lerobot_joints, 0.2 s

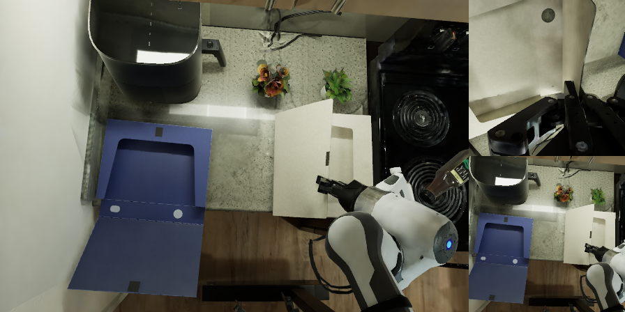R joints -5 -4 5 -140 43 152 -25, 556 22 210, 36 29 -88, 11 93 35, 3. Camera 492 315 1050, 15 -8 -99, 0 -100 8
{"j1.pos": -5.3, "j2.pos": -3.8, "j3.pos": 4.5, "j4.pos": -139.6, "j5.pos": 42.8, "j6.pos": 152.3, "j7.pos": -24.7, "grip.pos": 4}

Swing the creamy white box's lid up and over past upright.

{"j1.pos": -8.5, "j2.pos": 0.6, "j3.pos": -0.8, "j4.pos": -135.0, "j5.pos": 54.8, "j6.pos": 141.6, "j7.pos": -39.5, "grip.pos": 0}
